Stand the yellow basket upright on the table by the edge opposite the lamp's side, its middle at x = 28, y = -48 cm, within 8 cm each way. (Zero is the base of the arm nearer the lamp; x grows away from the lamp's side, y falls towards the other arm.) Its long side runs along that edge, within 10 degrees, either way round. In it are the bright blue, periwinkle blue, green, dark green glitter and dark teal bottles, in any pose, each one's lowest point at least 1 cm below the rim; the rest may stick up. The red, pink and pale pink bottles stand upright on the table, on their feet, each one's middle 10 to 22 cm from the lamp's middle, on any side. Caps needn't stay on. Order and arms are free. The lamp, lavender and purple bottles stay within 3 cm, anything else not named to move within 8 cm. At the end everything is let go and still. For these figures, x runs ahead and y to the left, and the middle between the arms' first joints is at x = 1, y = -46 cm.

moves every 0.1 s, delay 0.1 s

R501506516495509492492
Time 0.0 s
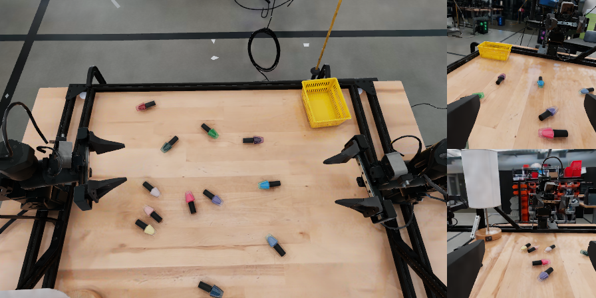C565 R552633295401491488488503599080 L444641309597513521522490403080

R503511532490517484492
R504516545485524477484
R505516549483527475488
R505519551483528473483
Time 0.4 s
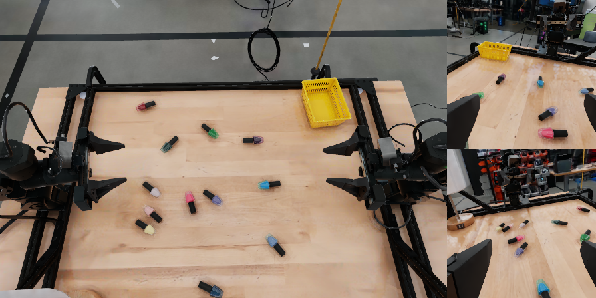C565 R552638308402516512515517597065 L444641309597513521522490403080

R506520551483528473489
R506519550483527473483
R506517550483528474488
R507519550483528474486
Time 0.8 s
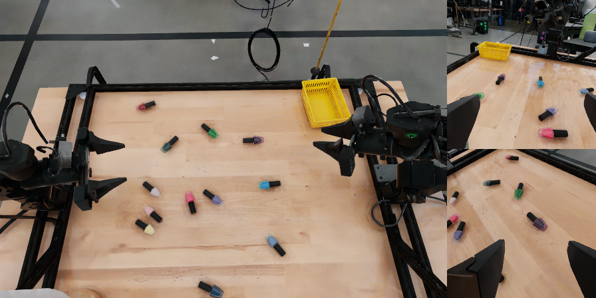C565 R554645328427556539559523578045 L444641309597513521522490403080

R507519550483528474492
R508518550483528474500
R508518550484528474500
R508519549484528474500
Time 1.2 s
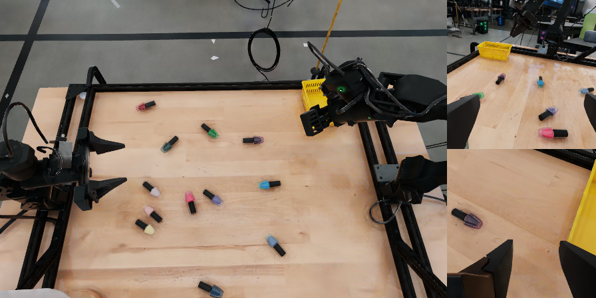C565 R557653348472586543590507544034 L444641309597513521522490403080

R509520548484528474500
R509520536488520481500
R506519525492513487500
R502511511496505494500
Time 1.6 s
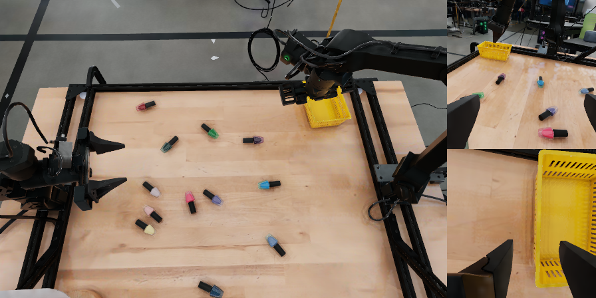C565 R559661365514595528598482513034 L444641309597513521522490403080

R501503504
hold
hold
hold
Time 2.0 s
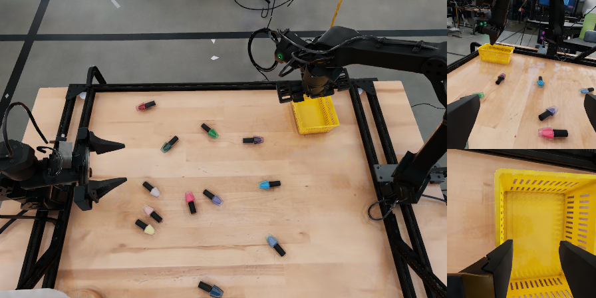C565 R560663367518595526597479511034 L444641309597513521522490403080

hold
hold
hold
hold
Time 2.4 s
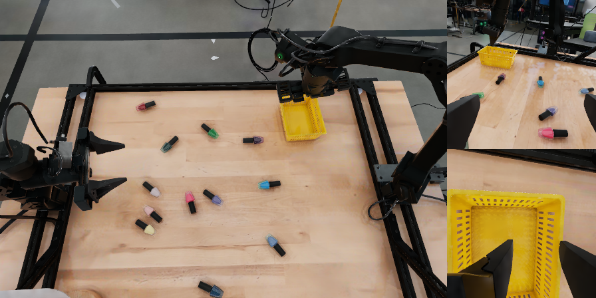C565 R560663367518595526597479510034 L444641309597513521522490403080

hold
R486497490500501500500
R472494480499502501500
R460491472
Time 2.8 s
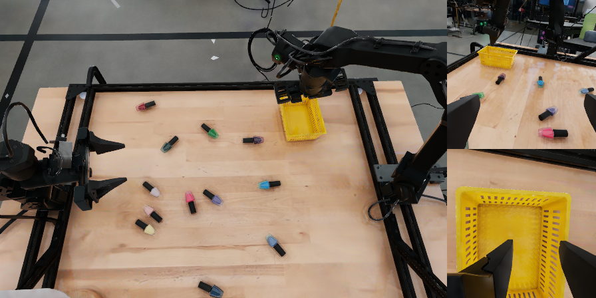C565 R556662365517595526597479511034 L444641309597513521522490403080

R458491471500502501500
R467499479
R482508489
R493509497
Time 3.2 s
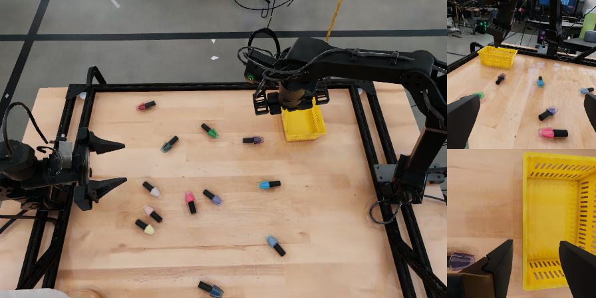C565 R542661355517595525598480508034 L444641309597513521522490403080

R497503499
hold
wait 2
R503514505
R505528509
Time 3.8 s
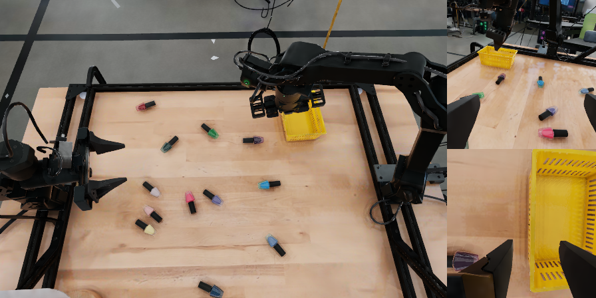C565 R541663355517595525598480508034 L444641309597513521522490403080

R506531511
R505525508
R503517505501501499500
R503513504
